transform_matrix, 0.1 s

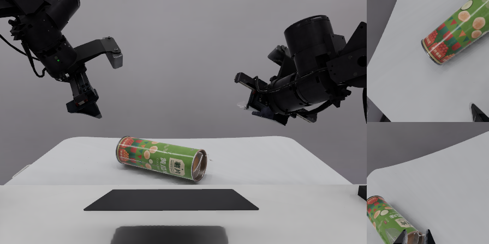R 251 -151 153, 84 38 -40, 16 -86 -48, 16. L 276 168 170, 60 -28 -75, -78 -40 -48, 88. Camera -319 -10 267, 97 -1 -23, -1 -100 0
right matrix: 0.524 0.159 0.837 0.251 -0.336 -0.864 0.375 -0.151 0.782 -0.478 -0.399 0.153; gripper: 0.016
left matrix: 0.165 -0.784 0.599 0.276 -0.873 -0.399 -0.281 0.168 0.460 -0.476 -0.750 0.170; gripper: 0.088

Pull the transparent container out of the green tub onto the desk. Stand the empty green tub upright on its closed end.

right matrix: 0.547 0.154 0.823 0.249 -0.371 -0.837 0.403 -0.134 0.751 -0.526 -0.400 0.146
left matrix: 0.057 -0.849 0.525 0.280 -0.942 -0.220 -0.253 0.150 0.331 -0.480 -0.812 0.165
